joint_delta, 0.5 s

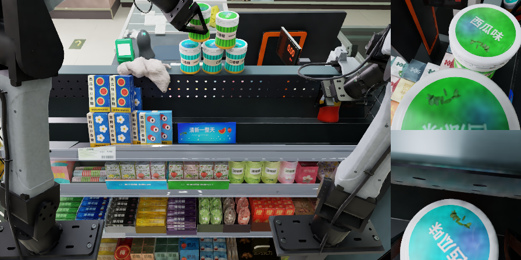R joints -29 91 57 -36 -20 -31, 327 -395 83, 45 14 -88, 12 -99 -10, 80. L joints -29 113 117 -55 29 33, 400 -34 271, 25 -69 -68, -95 -31 -3, 50. Camera -244 -3 551, 71 -3 -70, -3 -100 1

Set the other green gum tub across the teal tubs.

R508500485514513500499 L496513484518493493490
